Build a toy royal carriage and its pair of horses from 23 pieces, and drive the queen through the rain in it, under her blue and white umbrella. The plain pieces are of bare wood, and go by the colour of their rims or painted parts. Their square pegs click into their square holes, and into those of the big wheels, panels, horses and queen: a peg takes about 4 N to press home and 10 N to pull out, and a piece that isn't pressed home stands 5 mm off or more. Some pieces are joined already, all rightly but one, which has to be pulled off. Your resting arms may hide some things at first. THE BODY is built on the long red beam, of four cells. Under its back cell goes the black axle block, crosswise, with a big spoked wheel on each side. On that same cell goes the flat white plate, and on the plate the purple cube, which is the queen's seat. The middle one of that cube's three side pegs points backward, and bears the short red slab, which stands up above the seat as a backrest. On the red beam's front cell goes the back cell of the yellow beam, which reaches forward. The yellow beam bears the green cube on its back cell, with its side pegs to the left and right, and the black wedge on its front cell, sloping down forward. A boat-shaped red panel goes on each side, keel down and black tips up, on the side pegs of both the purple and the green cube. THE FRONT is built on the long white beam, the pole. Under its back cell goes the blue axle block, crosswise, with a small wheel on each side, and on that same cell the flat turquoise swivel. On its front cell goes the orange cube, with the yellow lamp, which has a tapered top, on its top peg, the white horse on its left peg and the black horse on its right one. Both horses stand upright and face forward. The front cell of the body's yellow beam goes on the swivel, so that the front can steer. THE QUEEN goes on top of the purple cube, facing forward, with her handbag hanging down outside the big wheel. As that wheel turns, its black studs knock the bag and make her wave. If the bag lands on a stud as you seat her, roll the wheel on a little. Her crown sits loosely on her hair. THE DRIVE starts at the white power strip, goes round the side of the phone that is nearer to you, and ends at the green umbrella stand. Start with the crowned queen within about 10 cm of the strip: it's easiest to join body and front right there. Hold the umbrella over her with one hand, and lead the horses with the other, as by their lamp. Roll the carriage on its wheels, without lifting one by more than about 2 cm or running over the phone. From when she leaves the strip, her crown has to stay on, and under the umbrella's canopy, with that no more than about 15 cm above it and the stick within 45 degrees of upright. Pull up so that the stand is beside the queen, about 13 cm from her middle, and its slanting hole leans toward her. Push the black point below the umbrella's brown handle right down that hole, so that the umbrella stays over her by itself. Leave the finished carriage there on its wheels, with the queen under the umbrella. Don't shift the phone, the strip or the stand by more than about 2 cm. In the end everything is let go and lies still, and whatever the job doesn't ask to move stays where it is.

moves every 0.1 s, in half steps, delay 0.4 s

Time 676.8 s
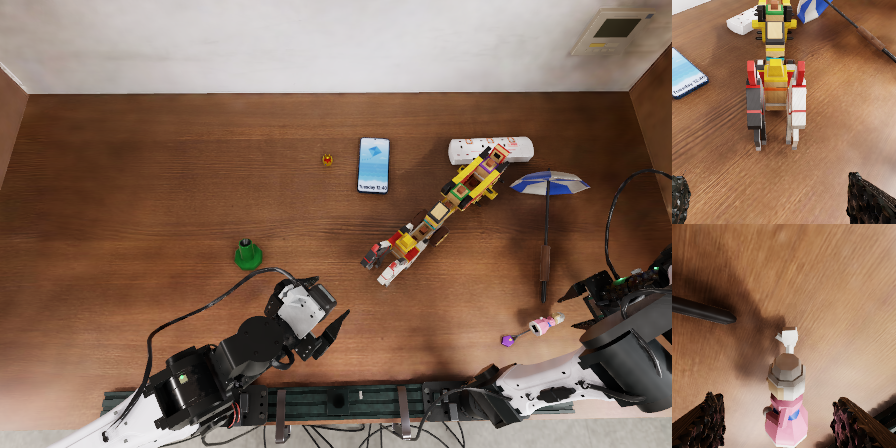C567 R618700290469595493538505408047 L503666289567541561567502425074

R492526491487494509500
R492526491487494509500
R490526491486494511500
R492522491489494507500
R496516493490496505500
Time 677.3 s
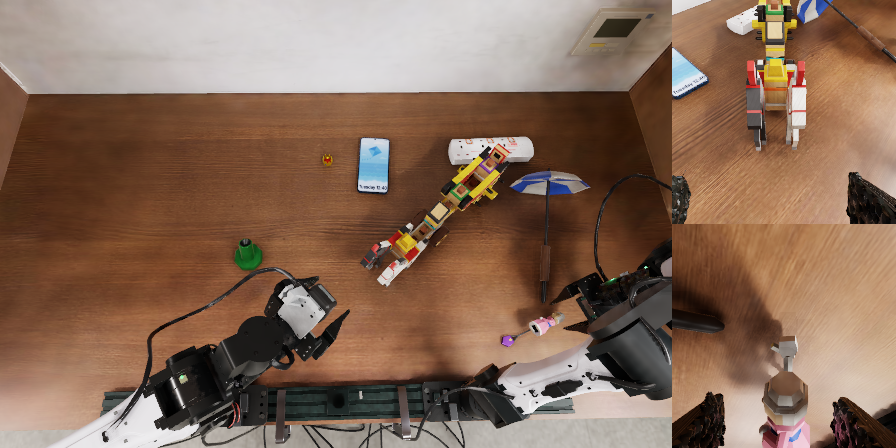C567 R617704290464593488538503407047 L503666289567541561567502425074

R496514493493496504500
R496514493493494504500
R495514494493494504500
R496514493493496504500
R496514493493496504500
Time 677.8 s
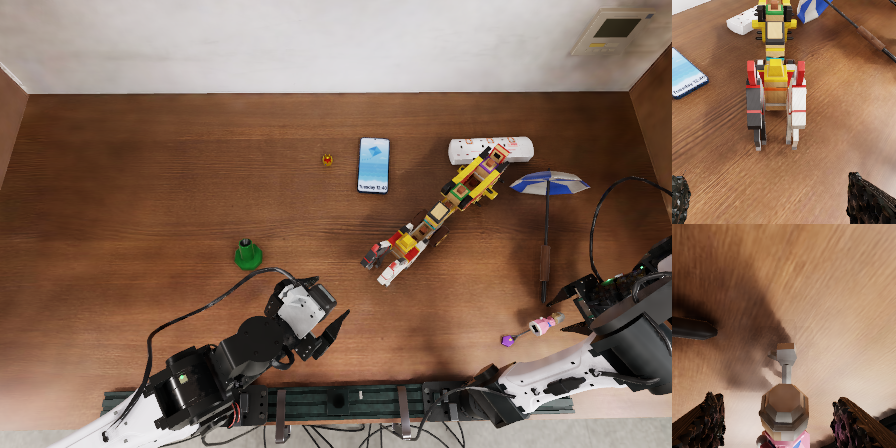C567 R616706289462591486538502407047 L503666289567541561567502425074

R496514493493494504500
R496514493493494504500
R496514493493494504500
R496514493493496504500
R496514493493496504500
R495512494493496504500
R497510495493496504500
R497510495493496504500
R497508495495496503500
R497506497495496503500
R497506497495496503500
R497506497495496503500
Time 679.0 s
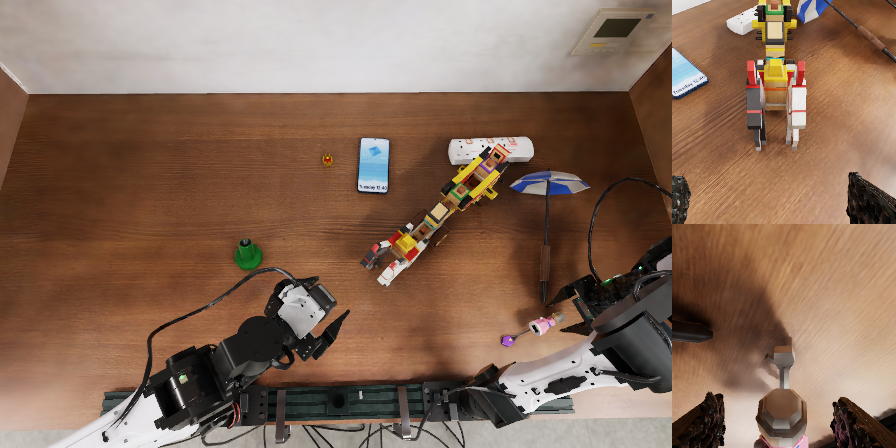C567 R616707289461591485538501408047 L503666289567541561567502425074

R499506498495496503500
R499506498495496503500
R499506498
R499504498
R499504498
R499504498
R499504498
hold
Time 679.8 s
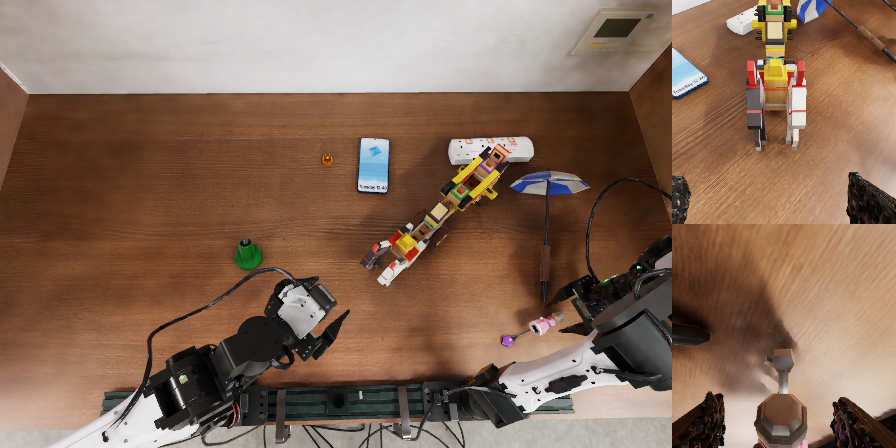C567 R615707289461591483539500408047 L503666289567541561567502425074

hold
hold
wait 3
R501498502500500500493
R503498503500500500493
R503498503501500498486
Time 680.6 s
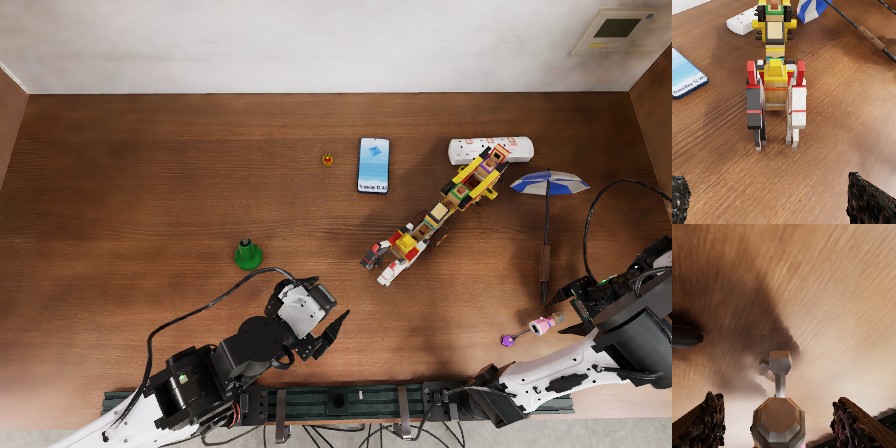C567 R615708288460590482540499408047 L503666289567541561567502425074

R505498504502500499486
R505498504503500497486
R505498504503500497486
R505498504502500499486
R505498504502500499488
R505498504503500497493
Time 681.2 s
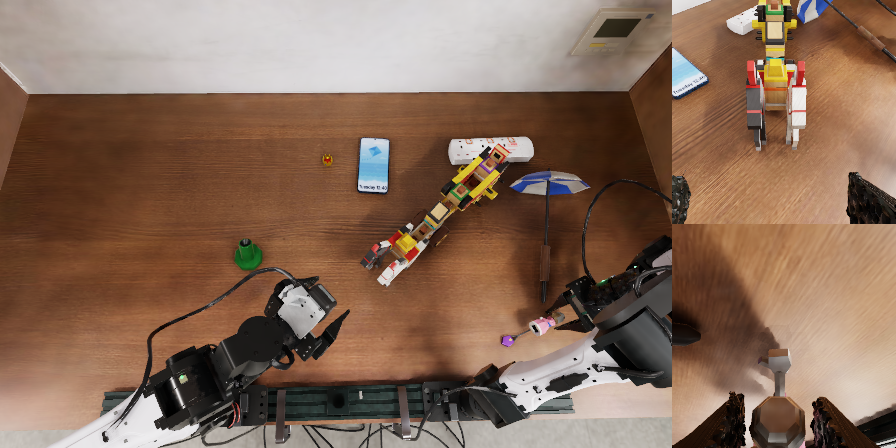C567 R615708288459589481540499408027 L503666289567541561567502425074

R505498504503500497493
R505498504502500499493
R505498504
R505498504
R505498504
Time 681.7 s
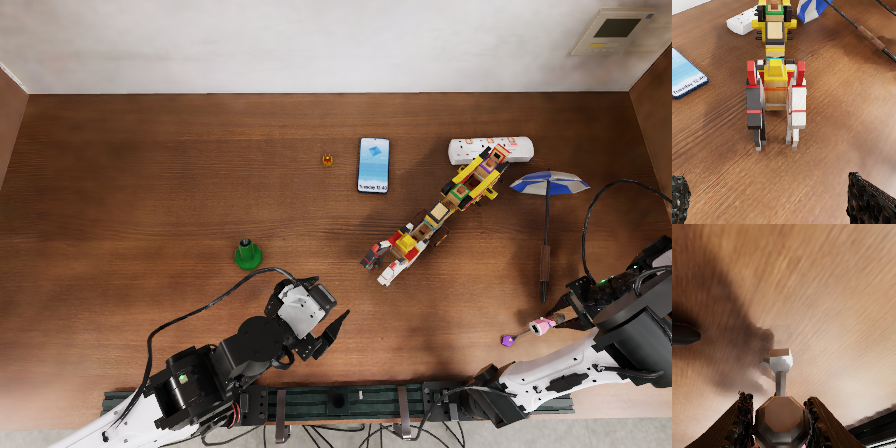C567 R615708288459589481540499408022 L503666289567541561567502425074

R505498504
R505498504
R505498504
R505498504
R505498504
R505498504
R503498503
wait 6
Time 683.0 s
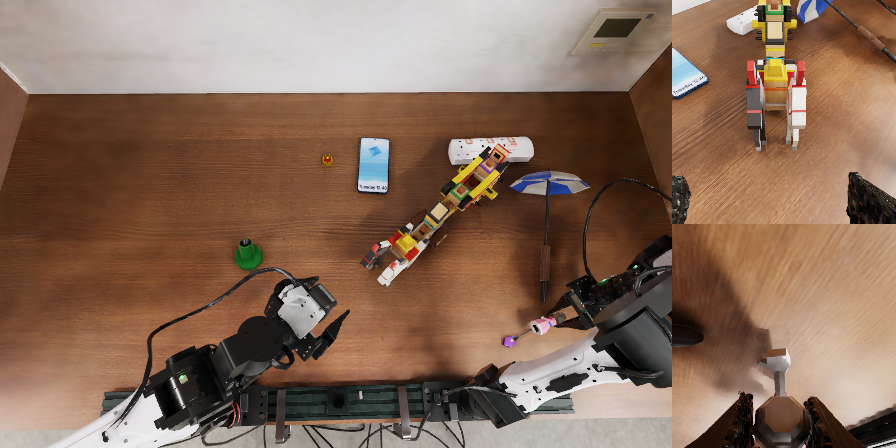C567 R615708288460590481540499408022 L503666289567541561567502425074

R502472501507502492490
R504444501510502486490
R504420516513500485490
R502410528514498487490
R504424535514496489490
R496432549519492493490
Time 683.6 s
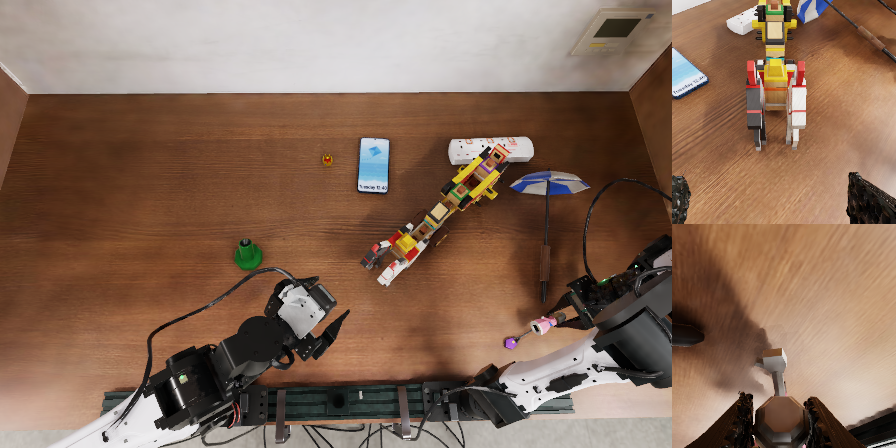C567 R615707288461590482540499408022 L503666289567541561567502425074

R491434560527486493490
R491438558527486493490
R485438564533482495490
R483440570537476494490
R482454555530480496490
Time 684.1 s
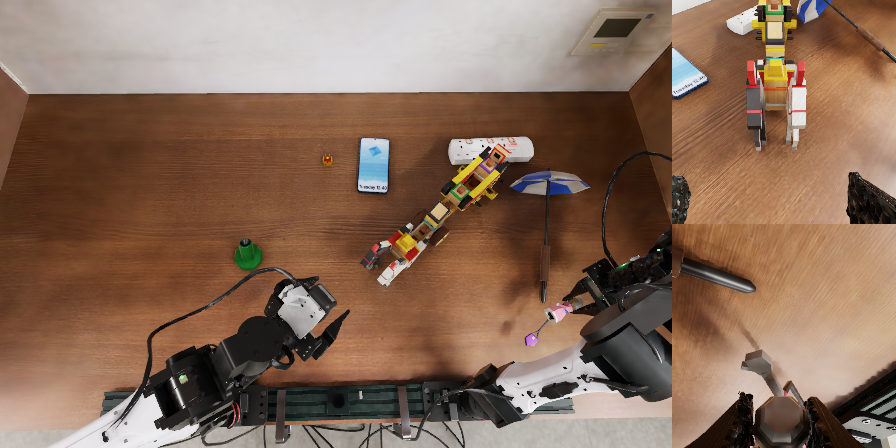C567 R617692294467594487544503410022 L503666289567541561567502425074

R479454556534478498490 L510480507
R479452565537476496490 L523460515
R478450568539474495490 L543442531501502496500
R478452567540474493490 L555436539504502495500
R479454558537476494490 L560442543504504495500
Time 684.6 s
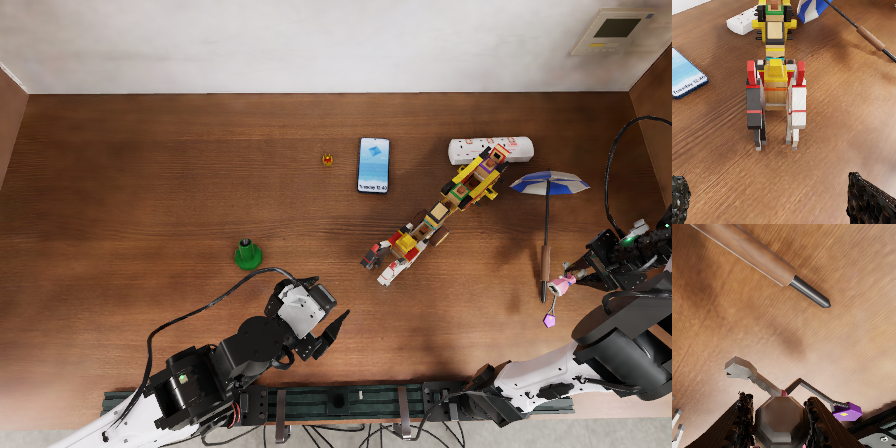C567 R615684305471596500555517418022 L503666289567541561567502425074

R478456554535476496490 L562452545503506497500
R478456554535476496490 L564458550503506497500
R476454553535476494490 L566460551506506495500
R474454553535476494490 L568468551506506495500
R473452550535476494490 L568478553505506497500
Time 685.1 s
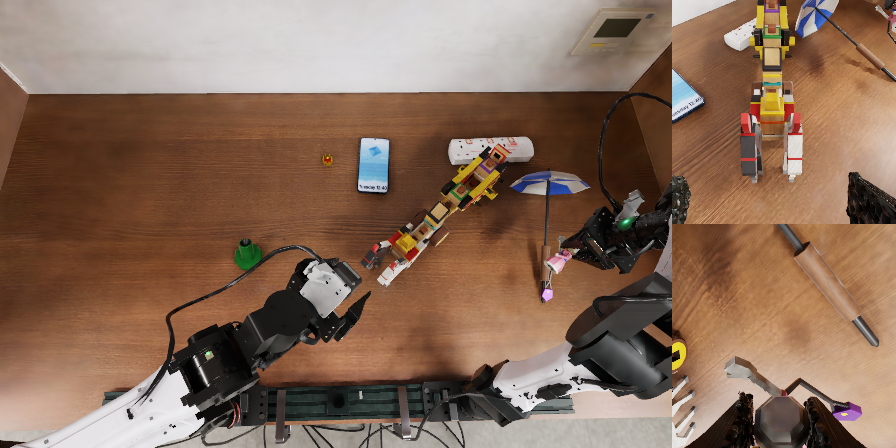C567 R613678316473595514567529432022 L513659296567542561567502425074

R473452550535474496490 L567482555503506497500
R471450548535474496490 L567488557503506497500
R471450548537474494490 L566492559505506497500
R469450547537474494490 L566496559505508497500
R468450545535474496490 L563504560505508497500
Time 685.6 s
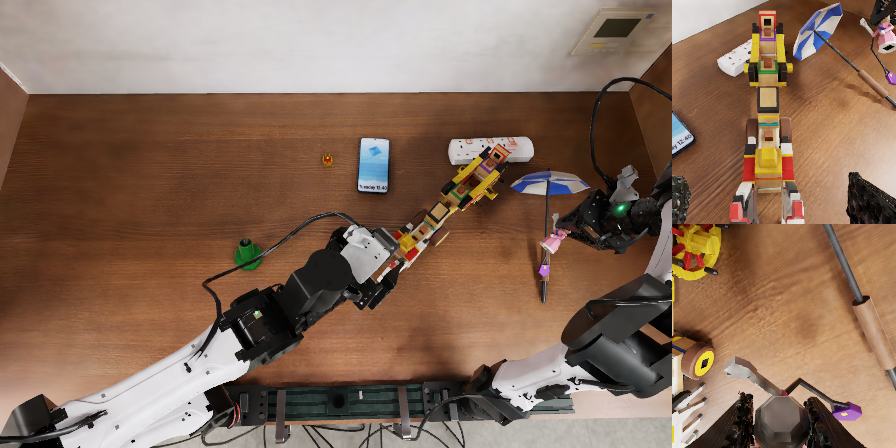C567 R610674326473592527577537449021 L526655308569541560566501425074

R466448544535474496490 L562510560505506497500
R466448544535474494490 L560514559504506499500
R465448542535474494490 L557520561502506499500
R463444541537472494490 L557522563505506497500
R464444537535474494490 L552522557505506497500
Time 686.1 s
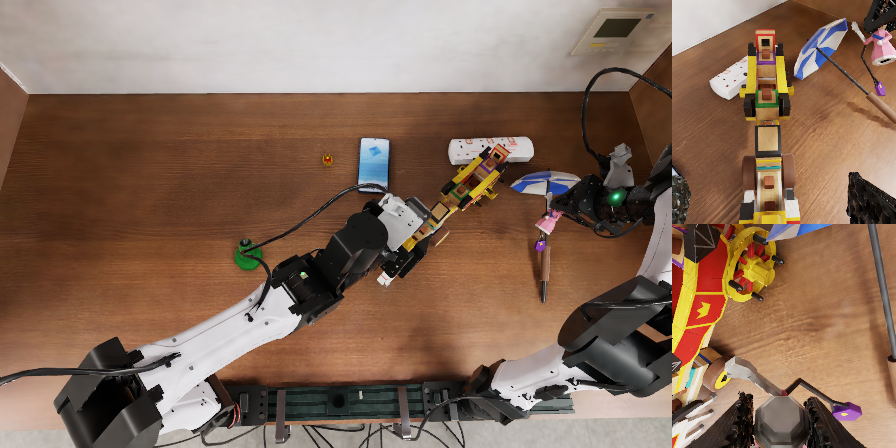C567 R607670334471588538585542468021 L539657320570539559564501423074

R458440542540470493490 L547524552504506499500
R453434545542466492490 L545522551504506499500
R449430545546464493490 L539512543505506497500
R445428544547462491490 L531508536503504497500
R444430540548462491490 L521500521
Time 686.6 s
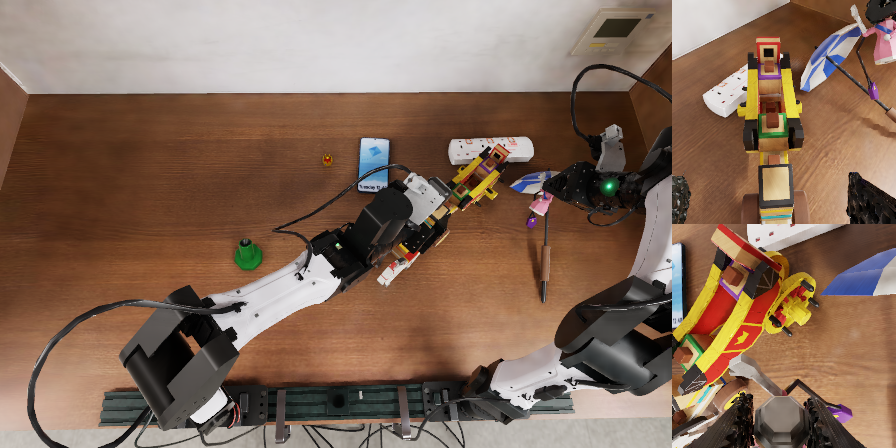C567 R603666343468581549590542489021 L550664333571538559563501423074

R441430537548462491490 L515492513
R441430531547462491490 L510492507
R436436525544460492490 L510492509
R437442523544460492490 L508494507
R437442521544460492490 L508494509
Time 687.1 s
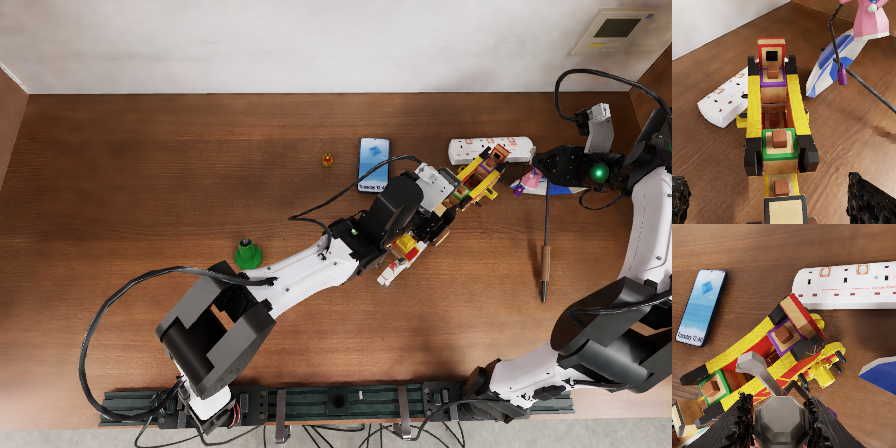C567 R597658353462570561592534518021 L555669339572538558562501422074

R437448517544462492490 L508494507
R438454513544462492490 L508494507
R439472509540462493490 L508494507
R440488505538462492490 L508494507
R456518502526470495490 L508494507
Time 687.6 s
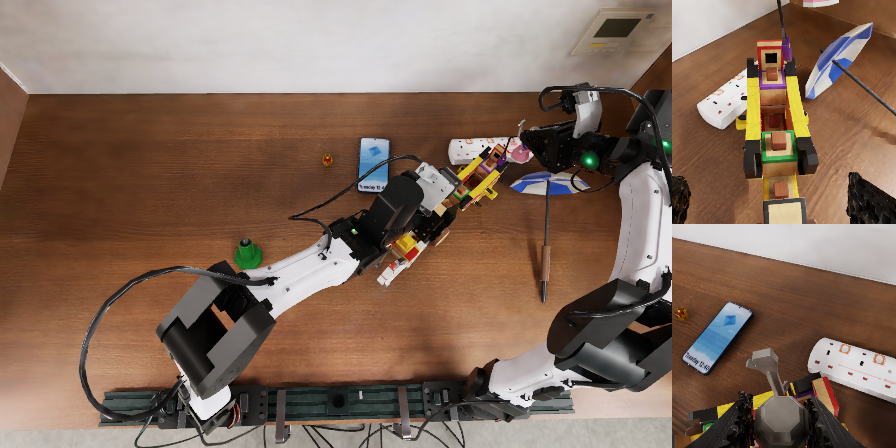C567 R589650361453556569587517546021 L555668339572538558562501422074

R470542495514480502490 L507496506
R481554492505488506490 L503498505
R486548492498492506490
R488544492496492507490
R491542495498494506490
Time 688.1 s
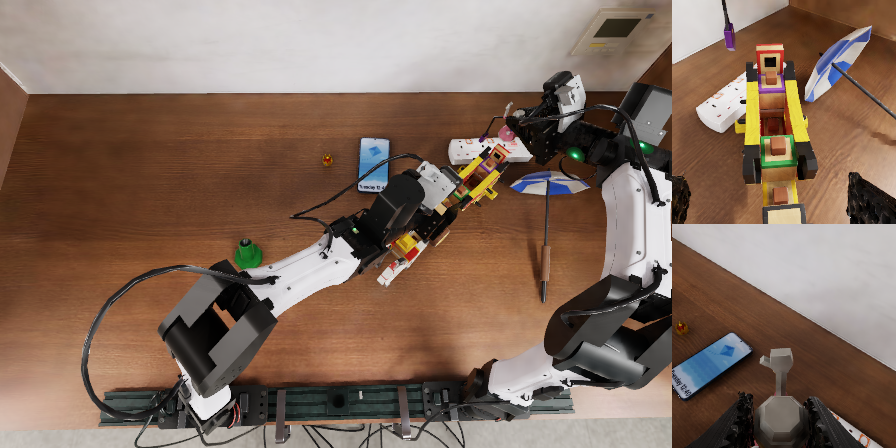C567 R582647367444542572577495563021 L556668340573537558562501421074

R491544495496494507490
R492544493493496508490
R492536493494496507490
R492536491494496507490
R493538494496496507490
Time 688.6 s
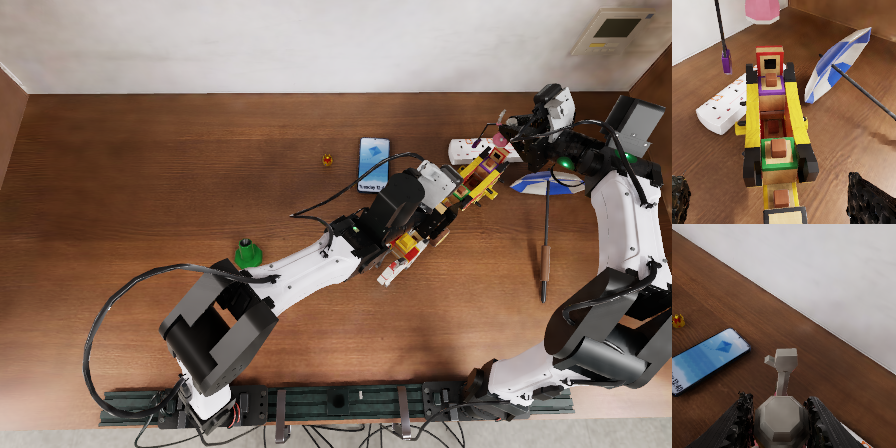C567 R581653367442540571575492565021 L556668340573537558562501421074

R493540494496496507490
R492536491493496508490
R490528491493496508490
R490522491496496507490
R490522491496496507490
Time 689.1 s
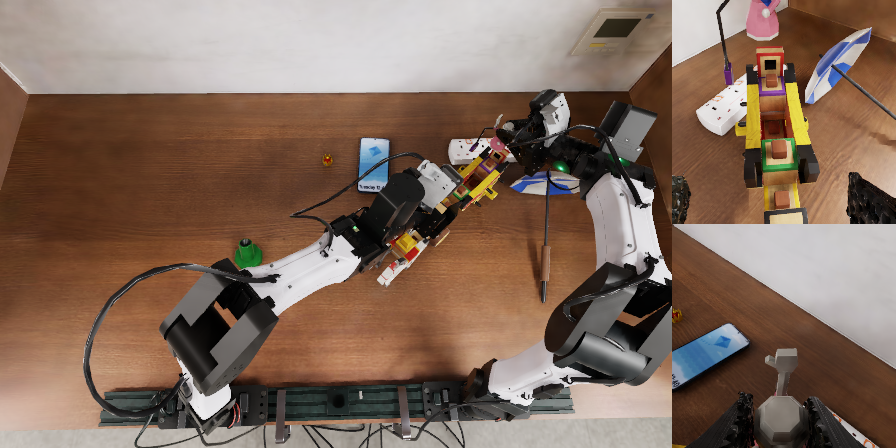C567 R582657367442540571575492565021 L556668340573536558561501421074

R490522491494496507490
R490520491494496507490
R490520491494496507490
R490520491494496507490
R490518491494496507490
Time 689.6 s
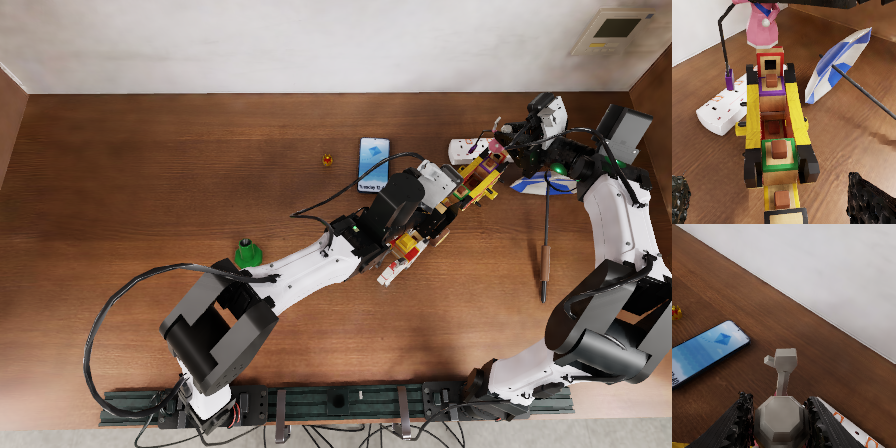C567 R581658367442540571575492566021 L556668340573536558561501421074

R492518491494496507490
R492518491496496507490
R492516493496496507490
R492516493496496507490
R492516493496496507490
R492516493496496507490
R490516493496496507490
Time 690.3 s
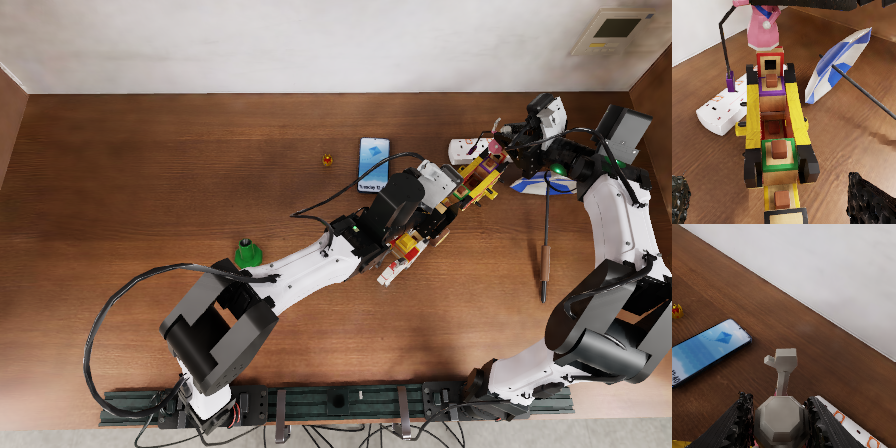C567 R581658367442540571575492566021 L556668340573536558561501421074

R492516493496496507490
R495512494496498505490
R495510494
R495508494
R497508495
R497508495
R497508497
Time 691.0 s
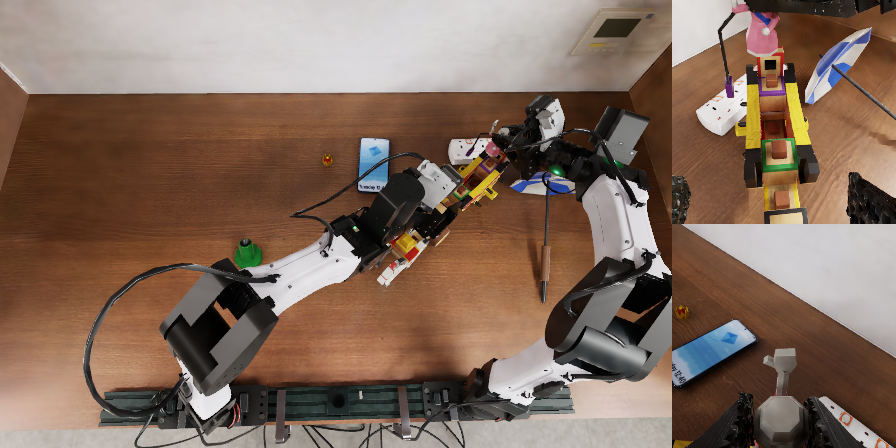C567 R581659367440540570574494567021 L556668340573536558561501421074

R497508497
R497508497
R497508497
R497508497
R497508495
R497504497
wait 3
R504508499
R506518500
